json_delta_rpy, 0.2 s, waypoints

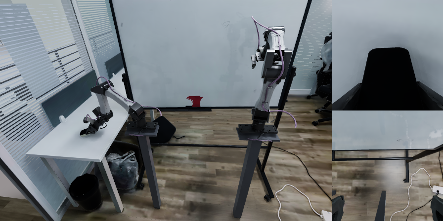R 275 -396 451, 48 0 -88, 0 -100 1, 90. L 82 843 37, -28 81 -52, 95 30 -5, 54. Camera -855 -7 833, 83 18 -53, 16 -98 -9

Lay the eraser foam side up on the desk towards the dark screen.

{"left": {"position": {"x": 0.1, "y": 12.1, "z": 8.6}, "rotation": {"roll": 9.4, "pitch": 0.8, "yaw": 1.1}, "grip": 0.53}}
